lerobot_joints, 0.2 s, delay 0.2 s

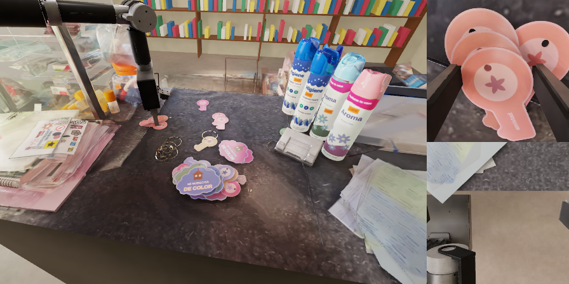R joints 87 35 -18 -91 136 129 46, 246 -490 346, 28 -1 -96, 0 -100 1, 82. L joints -34 69 32 -78 -125 82 20, 654 285 17, 1 0 -100, -91 -42 -1, 43. Torso joints 489. Base. Head 9 41. Camera 140 13 394, 74 12 -66, 16 -99 0
{"right_j1.pos": 87.1, "right_j2.pos": 35.4, "right_j3.pos": -17.7, "right_j4.pos": -91.3, "right_j5.pos": 135.5, "right_j6.pos": 128.8, "right_j7.pos": 46.2, "right_grip.pos": 100, "left_j1.pos": -34.4, "left_j2.pos": 68.7, "left_j3.pos": 31.7, "left_j4.pos": -77.9, "left_j5.pos": -124.6, "left_j6.pos": 81.5, "left_j7.pos": 20.2, "left_grip.pos": 53, "t1.pos": 488.7, "forward.pos": 0.0, "left.pos": 0.0, "turn_left.pos": 0.0, "pan.pos": 9.1, "tilt.pos": 41.3}

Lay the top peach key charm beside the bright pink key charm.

{"right_j1.pos": 87.1, "right_j2.pos": 35.4, "right_j3.pos": -17.7, "right_j4.pos": -91.3, "right_j5.pos": 135.5, "right_j6.pos": 128.8, "right_j7.pos": 46.2, "right_grip.pos": 100, "left_j1.pos": -35.0, "left_j2.pos": 68.9, "left_j3.pos": 31.4, "left_j4.pos": -76.7, "left_j5.pos": -125.4, "left_j6.pos": 83.3, "left_j7.pos": 20.8, "left_grip.pos": 49, "t1.pos": 488.7, "forward.pos": -0.2, "left.pos": 0.0, "turn_left.pos": 0.0, "pan.pos": 9.1, "tilt.pos": 41.3}
